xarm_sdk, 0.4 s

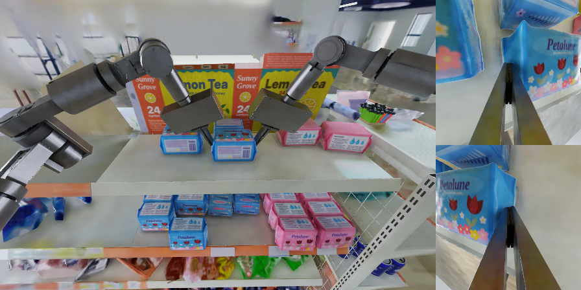R 577 -133 407, 21 38 -90, 11 -92 -37, 0. L 577 24 408, 23 -38 -89, -7 -92 38, 0. Base. Head 0 33. Camera 55 0 733, 84 0 -55, 0 -100 0
right.set_servo_cartesian([576.7, -133.4, 406.7, -157.8, -13.4, 1.3])
right.set_gripper_position(0)
left.set_servo_cartesian([577.3, 23.8, 407.6, 157.1, -13.8, 1.3])
left.set_gripper_position(0)
base.move(0.0, 0.0, 0.0)
head.move(0.0, 33.0)

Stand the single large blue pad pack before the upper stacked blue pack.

right.set_servo_cartesian([580.3, -125.3, 405.6, -157.7, -13.1, 1.3])
left.set_servo_cartesian([580.7, 15.8, 406.9, 157.1, -14.2, 1.5])
